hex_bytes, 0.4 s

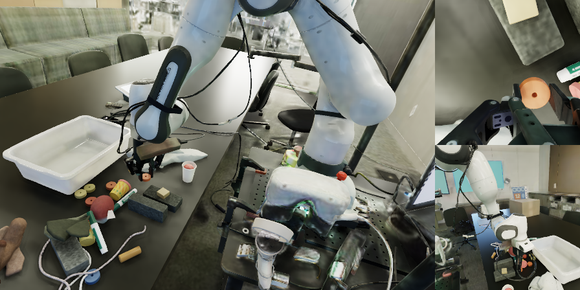R -167 588 691, 0 100 -1, -79 -1 -62, 34. Camera 644, 8 52 85, 99 -16 0

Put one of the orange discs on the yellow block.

A167B67AA7F67F77BAFE8
